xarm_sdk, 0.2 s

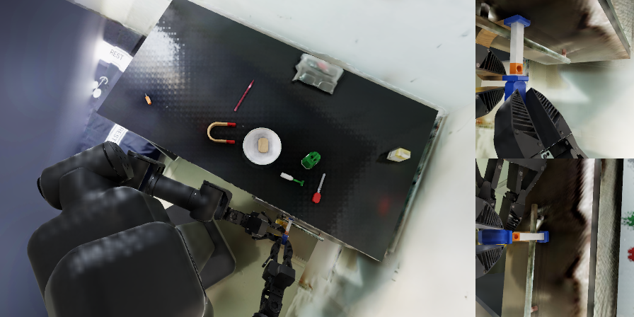R 316 -156 -110, 62 48 -62, 61 -79 0, 18. L 331 -134 -155, 56 -70 -45, -78 -62 -2, 13. Camera 228 19 808, 11 19 -98, 87 -49 0
right.set_servo_cartesian([316.0, -156.1, -110.0, 179.7, -51.7, 38.0])
right.set_gripper_position(159)
left.set_servo_cartesian([330.7, -133.7, -154.5, -177.9, -63.2, -53.5])
left.set_gripper_position(121)

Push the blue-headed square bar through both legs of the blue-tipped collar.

right.set_servo_cartesian([316.0, -156.1, -110.0, 179.6, -51.7, 38.1])
right.set_gripper_position(0)
left.set_servo_cartesian([331.0, -131.3, -156.4, -177.4, -62.8, -53.8])
left.set_gripper_position(118)
